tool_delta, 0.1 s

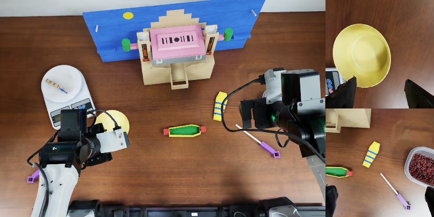R 244 653 247, -8 85 51, 99 -1 17, 94. L -183 790 185, 18 92 34, 29 28 -91, 60. Camera 895, -1 94 35, 100 1 0

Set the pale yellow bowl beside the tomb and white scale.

L502510507496503501499
